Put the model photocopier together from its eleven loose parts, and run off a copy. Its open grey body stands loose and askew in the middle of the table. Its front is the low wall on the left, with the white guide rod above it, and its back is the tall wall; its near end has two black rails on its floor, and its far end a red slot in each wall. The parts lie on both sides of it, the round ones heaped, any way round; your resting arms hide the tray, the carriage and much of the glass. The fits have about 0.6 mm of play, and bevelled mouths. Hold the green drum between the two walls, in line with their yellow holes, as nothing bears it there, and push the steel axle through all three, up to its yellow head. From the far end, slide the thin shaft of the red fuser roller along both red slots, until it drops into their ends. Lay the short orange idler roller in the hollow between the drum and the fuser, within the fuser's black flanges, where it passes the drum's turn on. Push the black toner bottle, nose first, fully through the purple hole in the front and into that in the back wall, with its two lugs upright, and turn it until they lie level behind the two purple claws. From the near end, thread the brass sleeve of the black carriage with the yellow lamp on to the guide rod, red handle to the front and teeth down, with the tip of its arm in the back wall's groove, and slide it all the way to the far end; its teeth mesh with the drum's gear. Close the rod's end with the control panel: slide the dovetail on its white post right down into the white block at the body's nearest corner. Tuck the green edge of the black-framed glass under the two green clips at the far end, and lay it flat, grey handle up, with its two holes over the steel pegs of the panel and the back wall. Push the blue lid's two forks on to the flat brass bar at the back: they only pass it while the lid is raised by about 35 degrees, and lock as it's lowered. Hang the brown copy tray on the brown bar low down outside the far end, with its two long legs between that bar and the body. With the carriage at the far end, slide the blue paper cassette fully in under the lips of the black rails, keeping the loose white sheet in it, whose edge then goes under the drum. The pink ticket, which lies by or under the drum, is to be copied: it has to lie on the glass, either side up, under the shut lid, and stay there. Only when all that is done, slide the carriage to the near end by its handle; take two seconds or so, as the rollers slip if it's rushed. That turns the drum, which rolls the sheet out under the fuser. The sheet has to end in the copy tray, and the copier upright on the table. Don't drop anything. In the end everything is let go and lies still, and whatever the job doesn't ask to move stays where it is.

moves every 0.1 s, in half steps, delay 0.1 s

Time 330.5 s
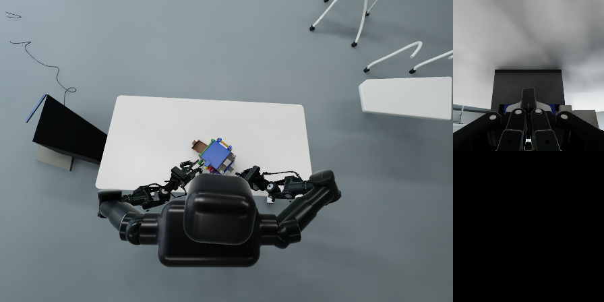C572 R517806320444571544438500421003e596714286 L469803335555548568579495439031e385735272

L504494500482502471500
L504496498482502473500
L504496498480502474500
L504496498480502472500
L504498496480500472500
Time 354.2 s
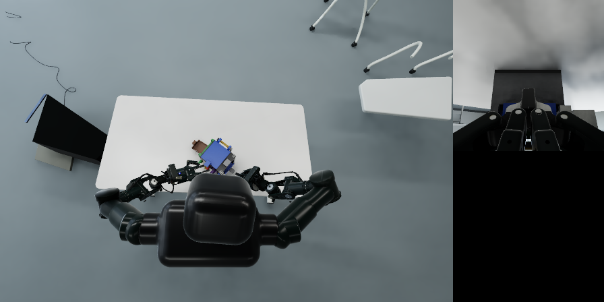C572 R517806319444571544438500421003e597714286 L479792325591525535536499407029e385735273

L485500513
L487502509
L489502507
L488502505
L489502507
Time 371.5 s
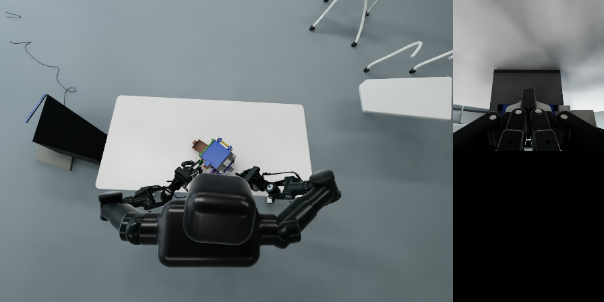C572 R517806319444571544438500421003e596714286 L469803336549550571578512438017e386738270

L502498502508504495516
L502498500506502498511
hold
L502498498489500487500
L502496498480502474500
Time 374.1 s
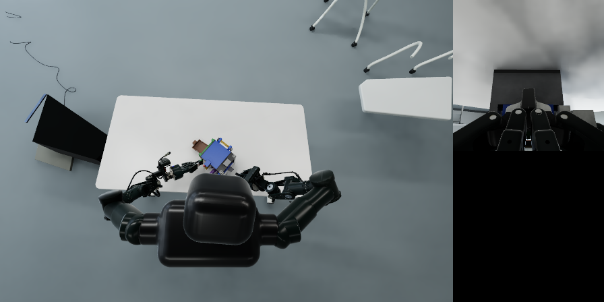C572 R517806319444571544438500421003e596714286 L470802335584530545549423459018e388739271

L500500500500500500489
L500500500500500500489
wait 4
L500506498497500506490
L498512498495500510490
L498512498497500508490
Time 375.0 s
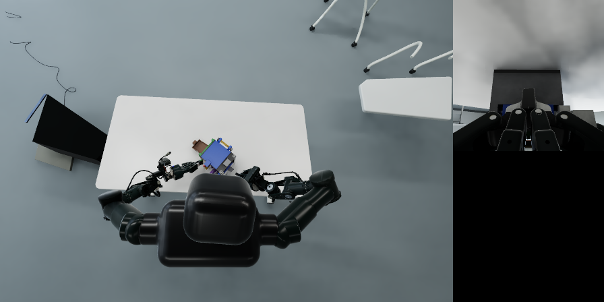C572 R517806319444571544438500421003e596714286 L470802335583532545551424460018e387738271

L496512498507500517490
L496512498518500527490
L496510498521500530490
L496510498521500532490
L496510498521502532490
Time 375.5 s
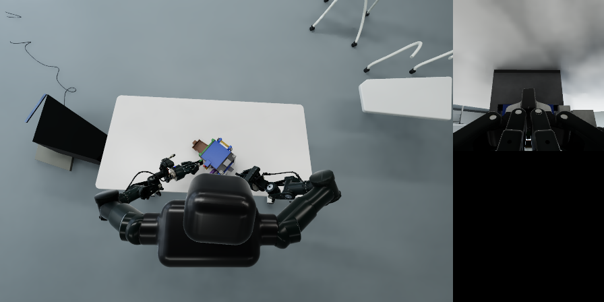C572 R517806319444571544438500421003e596714286 L470802335577540550563441450017e385736271

L496510498521502530490
L496510498521500530490
L496510498521500530490
L496510498521500530490
L496510498521500532490
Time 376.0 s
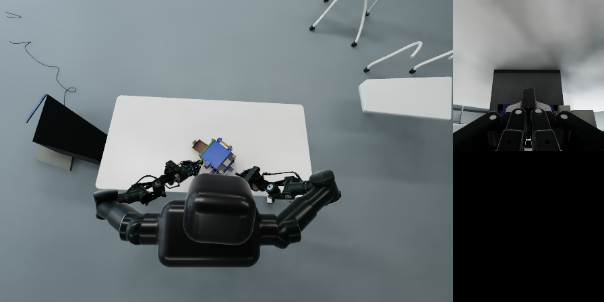C572 R517806319444571544438500421003e596714286 L469803335566547559575472440017e384734272

L496508498521500530490
L496508498521502530490
L496508498521502530490
L498508498521500530490
L498508496510500519490
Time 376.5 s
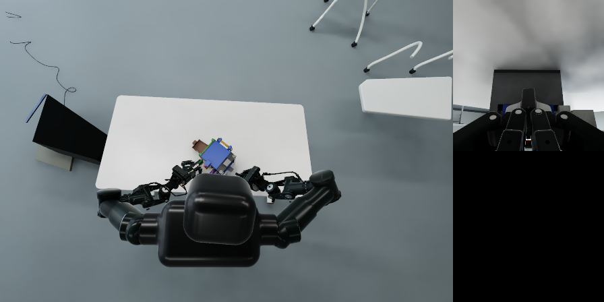C572 R517806319444571544438500421003e596714286 L469803336553549569577506437017e385735273

L498508496
L498508496
L498508496
L498508496
L498508496
L498508496
L498508496
L498508496
L498508496
L498508496
L498508496
L498508496
L500504498502500498515
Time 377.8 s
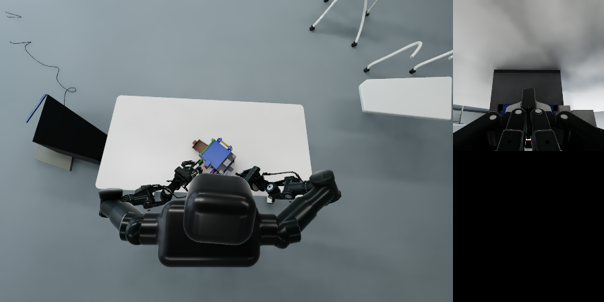C572 R517806319444571544438500421003e596714286 L469803336550550571577512437017e386736273

L500498500506500496515
L500498498504500498512
hold
L502502498491500487500
L502500498480500474500
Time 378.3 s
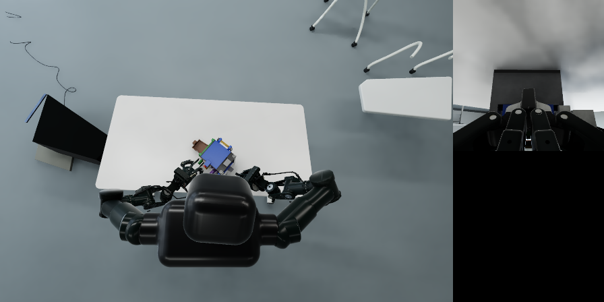C572 R517806319444571544438500421003e596714286 L469803336552547571577509437032e386736273

L494498502478500472500
L494498502478500474500
L494498504478500474500
L496498504478500472500
L494500504478498472500
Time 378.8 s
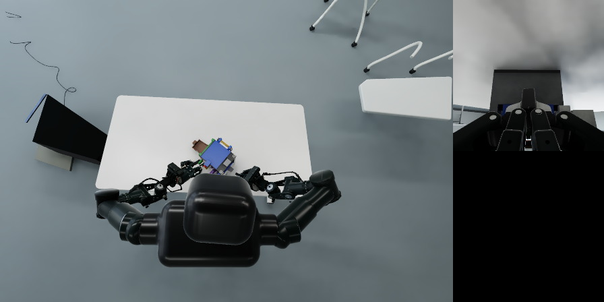C572 R517806319444571544438500421003e596714286 L470803335565546560575475438032e384734272

L494500502478498472500
L496502500478500472500
L498502500476500472500
L500502500476500472500
L500500500478500472500
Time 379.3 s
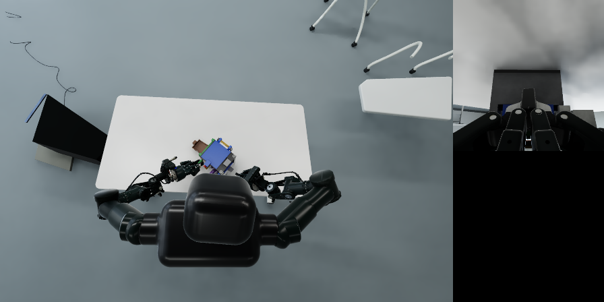C572 R517806319444571544438500421003e596714286 L470802335577538551563443448032e385735272

L500502500476500472500
L500502500476500472500
L500502500487500485500
hold
hold
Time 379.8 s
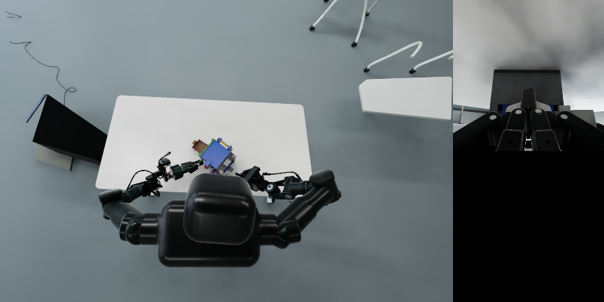C572 R517806319444571544438500421003e596714286 L470802335584530545550423459032e388738272

hold
L500500500500500500475
L500500500500500500474
L500500500500500500485
L500500500500500500489
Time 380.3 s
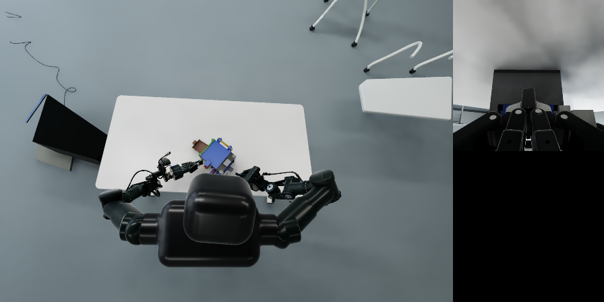C572 R517806319444571544438500421003e596714286 L470802335584530545550423459018e388738272

L500500500500500500489
L500500500500500500489
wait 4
L498506498496500504490
L498512498495500508490
L496512498497500508490
L496512498507500517490
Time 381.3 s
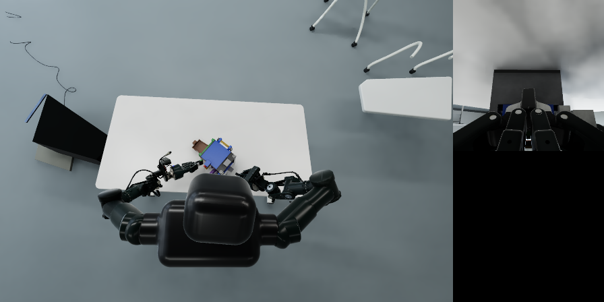C572 R517806319444571544438500421003e596714286 L470802335583532545551424460018e387738272

L496512498518500529490
L496510498521500532490
L496510498521500532490
L496510498521502530490
L496510498521502530490
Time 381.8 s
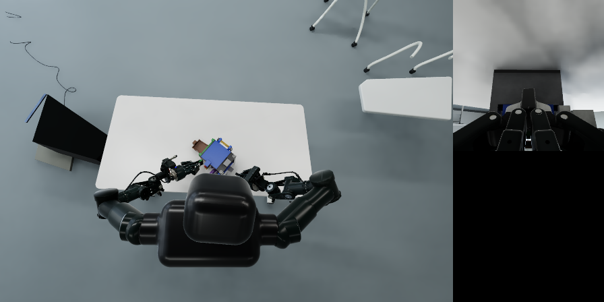C572 R517806319444571544438500421003e596714286 L470803335575542551566446448018e384734272

L496510498523500532490
L496510498523500532490
L496508498521502530490
L496508498521502530490
L496508498521500530490
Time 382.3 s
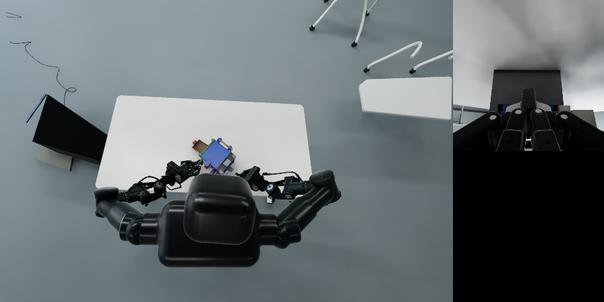C572 R517806319444571544438500421003e596714286 L469803336563548561576479438018e384733274

L498508496521500530490
L498508496521502530490
L498508498521502530490
L498508496511502517490
L498508496
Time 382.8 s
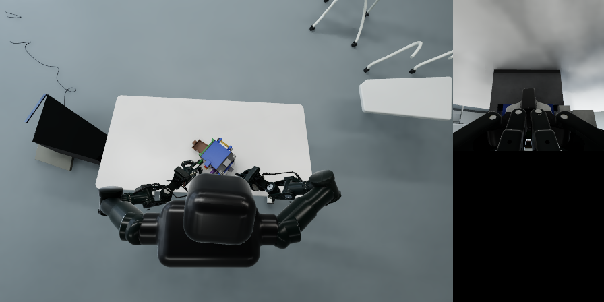C572 R517806319444571544438500421003e596714286 L469803336551549570577511437018e386735275

L498508496
L498508496
L498508496
L498508496
L498508496
L498508496
L498508496
L498508496
L498508496
L498508496
L498508496
L500502498502500500515
L500498500506500498515
L500498500504500496511
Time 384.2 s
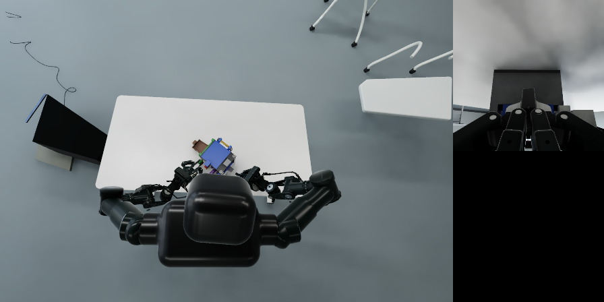C572 R517806319444571544438500421003e596714286 L469803336551548571577512437025e386735275

hold
L502500498491500487500
L502498498480500476500
L494498502478500474500
L492496505478500472500
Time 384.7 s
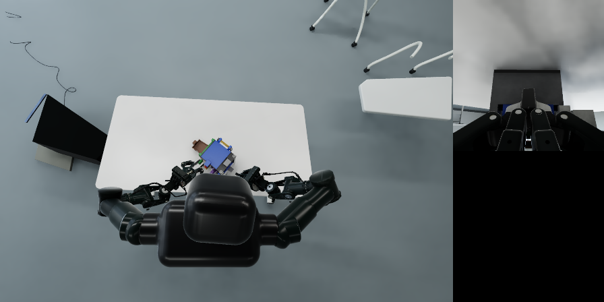C572 R517806319444571544438500421003e596714286 L470803335558547566577495436031e385735274

L495496506478498472500
L495496506480498474500
L496498504480500472500
L494500502478500472500
L494500502478498474500
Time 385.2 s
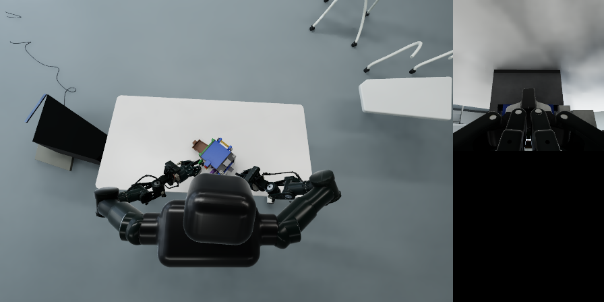C572 R517806319444571544438500421003e596714286 L470802335570543556571461441031e384734273

L498500500478500474500
L500502500478500472500
L498502502476500472500
L500502500476500472500
L500500502478498472500
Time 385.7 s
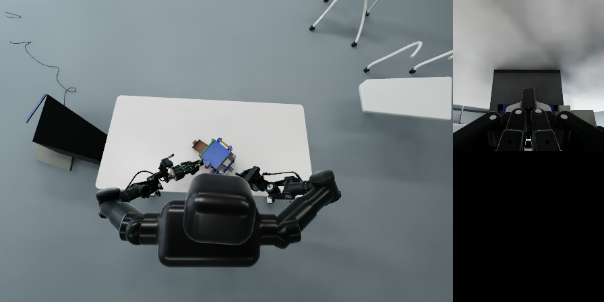C572 R517806319444571544438500421003e596714286 L470802335581535548557432454031e386736273

L500502500487498483500
hold
hold
hold
hold
L500500500500500500475
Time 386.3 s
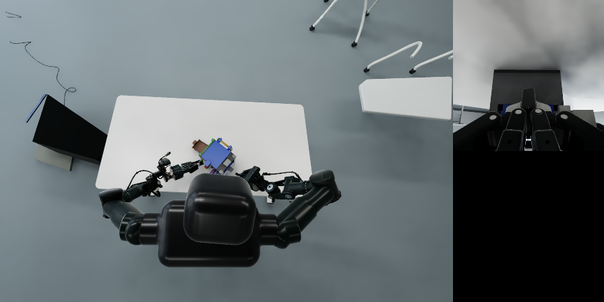C572 R517806319444571544438500421003e596714286 L470802335584530546550423460031e388738273

L500500500500500500475
L500500500500500500486
L500500500500500500489
L500500500500500500489
L500500500500500500489
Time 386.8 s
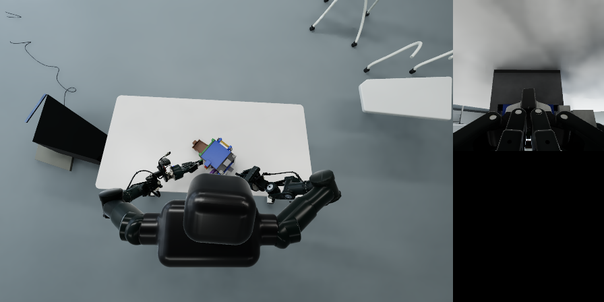C572 R517806319444571544438500421003e596714286 L470802335584530546550423460018e387738273

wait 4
L498506498498502506490
L498512496497502510490
L496512496497500508490
L496510498507500517490
L496510498518502529490
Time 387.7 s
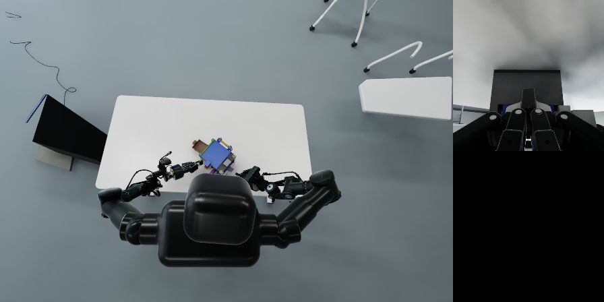C572 R517806319444571544438500421003e596714286 L470802335582534545553426459018e386736273

L496510498521502530490
L496510498521500530490
L496510498521500532490
L496510498521500532490
L496510498521500530490
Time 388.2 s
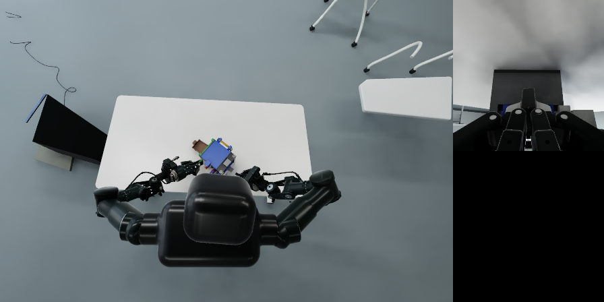C572 R517806319444571544438500421003e596714286 L470803335572544553569453445018e384733274

L496508498521502530490
L496508498521502530490
L496508498521500530490
L496508498521500530490
L496508498521502530490
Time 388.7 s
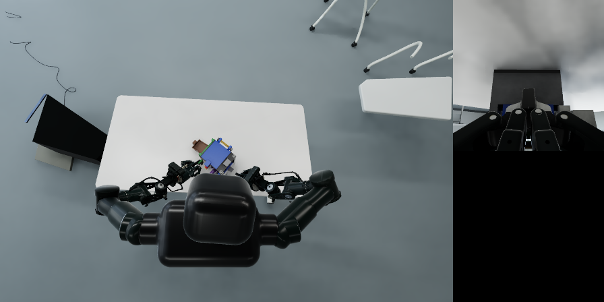C572 R517806319444571544438500421003e596714286 L469803336560549563577485438018e384733275

L496508498521502530490
L498508496523500530490
L498508496511500517490e507514493
L498508496
L498508496
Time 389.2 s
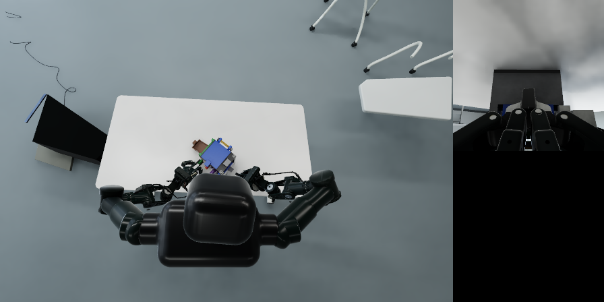C572 R517806319444571544438500421003e596714286 L469803336551549571577512437018e386735276

L498508496
L498508496
L498508496
L498508496
L498508496
L498508496
L498508496
L498508496
L498508496
L498508496
L500502498502500500515
L500498500506500498515
L500498498504500496511
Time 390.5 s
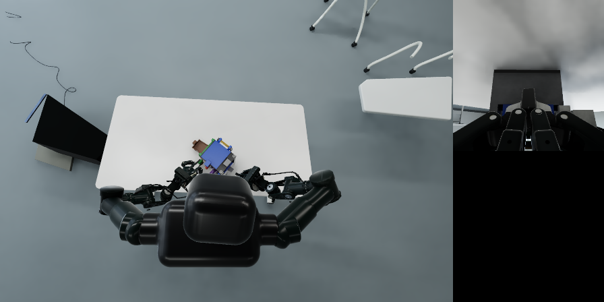C572 R517806319444571544438500421003e596714286 L469803336551548571577512437025e386735275

hold
L502500498491500487500
L502498498480500476500
L494498502478500472500
L494496504478500472500
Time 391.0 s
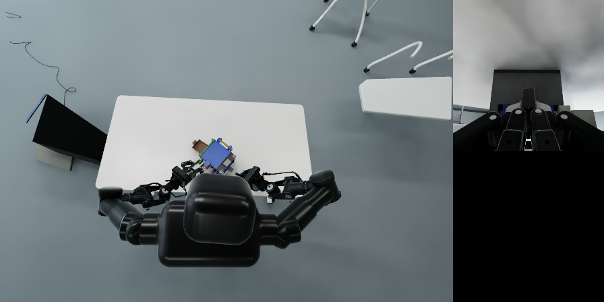C572 R517806319444571544438500421003e596714286 L470803335558547567577495437031e386735274

L492498505478500474500
L495496506480500472500
L495498506478498472500
L496498502478498474500
L496500500478500474500
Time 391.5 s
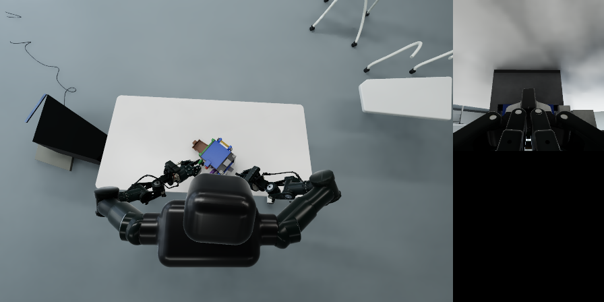C572 R517806319444571544438500421003e596714286 L470802335570543557571461442031e384733274

L496502500478500472500
L498502502478500472500
L500502500476500472500
L498500502476498472500
L500500500476498472500
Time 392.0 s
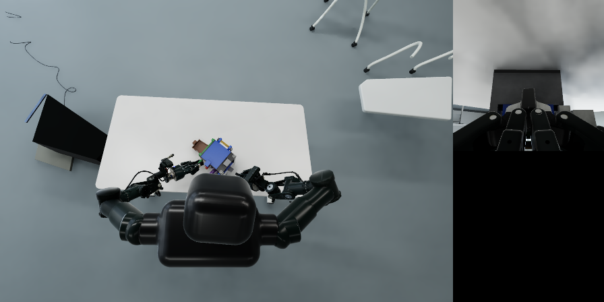C572 R517806319444571544438500421003e596714286 L470802335581535548557432453031e386736273

L500502500487500483500
hold
hold
hold
hold
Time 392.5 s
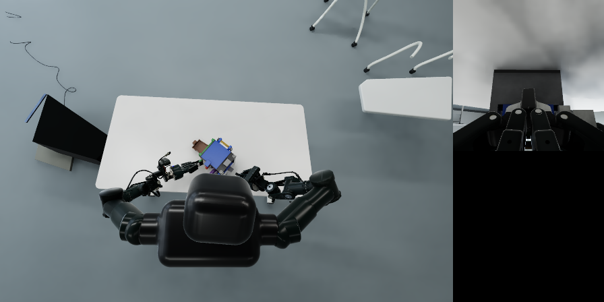C572 R517806319444571544438500421003e596714286 L470802335584530545549423459031e388738273

L500498500500500500475
L500498500500500500475
L498500500500500500486
L498500500500500500490
L498500502500500502490
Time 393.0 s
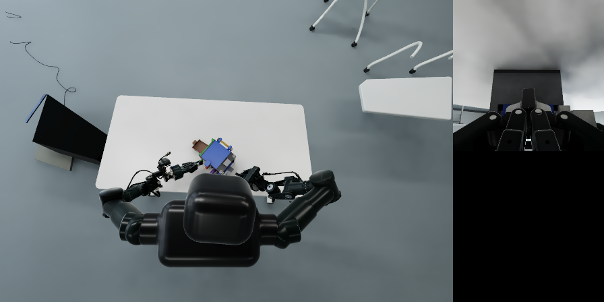C572 R517806319444571544438500421003e596714286 L470802335584530545549423460017e388738273

L500500502500500502490
hold
hold
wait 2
L498506498498500504490
L496512498497500508490
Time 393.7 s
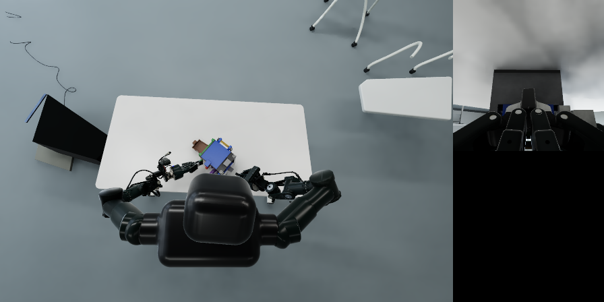C572 R517806319444571544438500421003e596714286 L470802335584531545550423460017e387737273

L496512498497500506490
L498510498507500517490
L496510498518500529490
L496510498521500530490
L496508498521500530490
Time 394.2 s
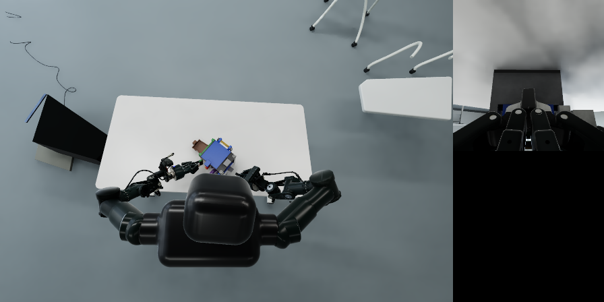C572 R517806319444571544438500421003e596714286 L470803335580537547558433454017e385735274

L496508498521500530490
L496508498521500530490
L496508498521500530490
L496508498521502530490
L496508498523502530490
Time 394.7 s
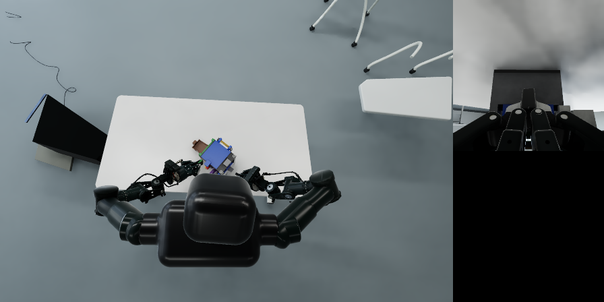C572 R517806319444571544438500421003e596714286 L470803335568547557573465441017e384732275

L496508498523500530490
L498506498520500528490
L498506498520502528490
L498506498521502530490
L498506498521500530490
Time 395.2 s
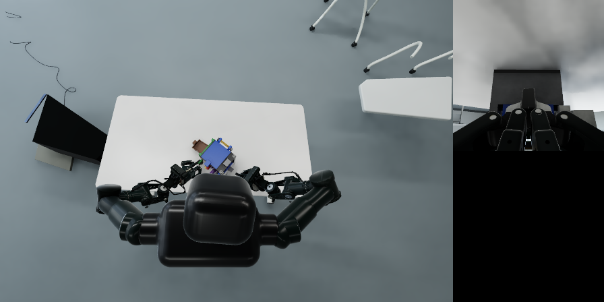C572 R517806319444571544438500421003e596714286 L469803336555550567577499436017e385733276

L500506496511500517490e507514491
L500506496e501508490
L500506496
L500506496
L500506496
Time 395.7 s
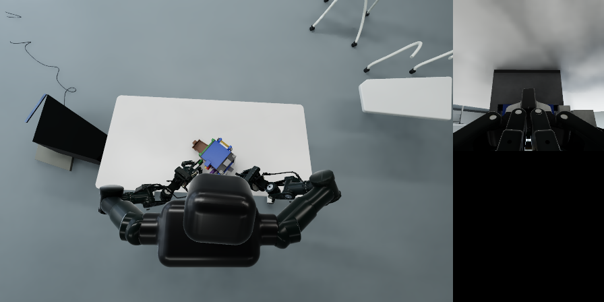C572 R517806319444571544438500421003e596714286 L469803336550550571577512437017e386735276

L500506496
L500506496
L500506496
L500506496
L500506496
L500506496
L500506496
L500506496
L500500498502500496514
L502496500503500492512
L502496500502500494509
L504496498
L490498481
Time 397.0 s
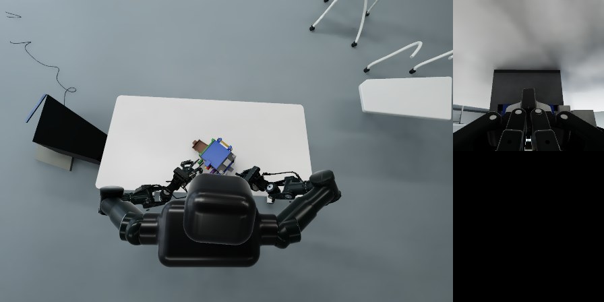C572 R517806319444571544438500421003e596714286 L469803336551547571577511437028e386735275

L477498466
L479494460502510496500
L491486463501520490500
L504482472503528486500
L510480481505532486500
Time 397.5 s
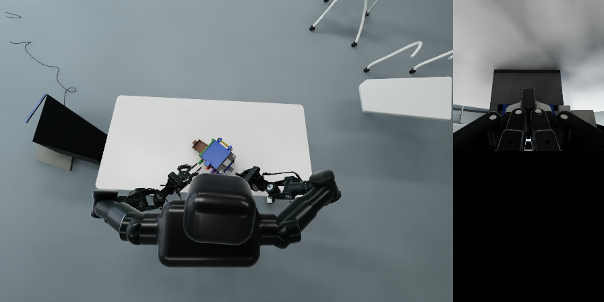C572 R517806319444571544438500421003e596714286 L466801328561543566571507430028e382731272

L513476485505534486500
L513474485505534484500
L513476487505534484500
L515476485505534486500
L519482488503522490500e505514494
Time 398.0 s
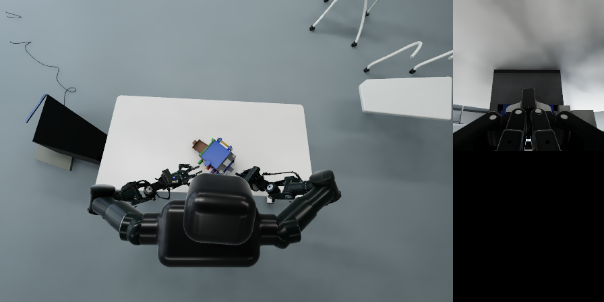C572 R517806319444571544438500421003e596714286 L470795323584530544547500411028e381728275

L519490492502510496500e502520480
L517496489500506496500
L517496487500506496500
L517494491502506496500
L517494491502506496500
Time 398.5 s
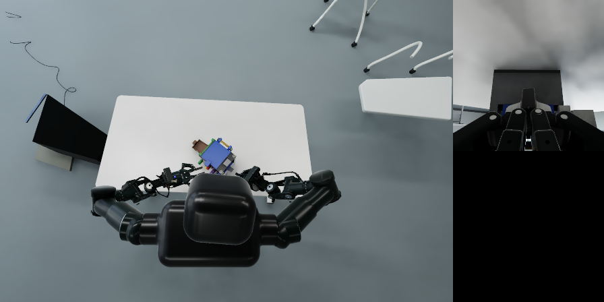C572 R517806319444571544438500421003e596714286 L474793321589526537538500408028e382730274

L515494491502506496500e505516484
L509494493e503514482
L504500496
L504500496
L504498498
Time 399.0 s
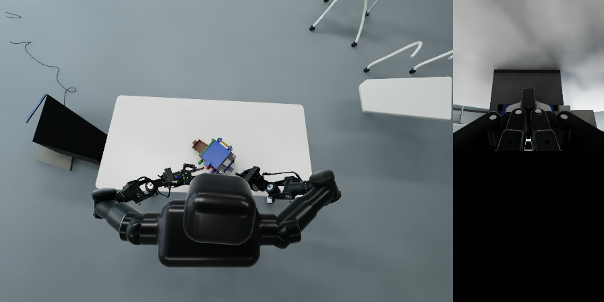C572 R517806319444571544438500421003e596714286 L475792320591524535536500407028e382732272

hold
L504498498
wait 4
L506500505
L513500513
L516500519
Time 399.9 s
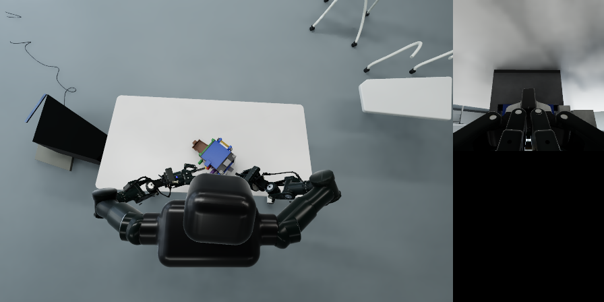C572 R517806319444571544438500421003e596714286 L477792320591524534535500406028e383733273

L516498521
L514498519
L512500519e510514497
L501500516e505512492
L491502511
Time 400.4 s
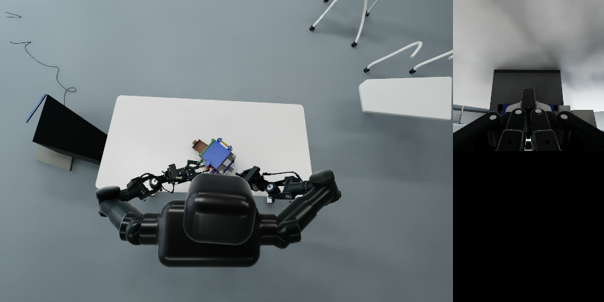C572 R517806319444571544438500421003e596714286 L480792324591524534535500406028e385735274

L485502513
L483502515
L489500513
L487500515
L483500517
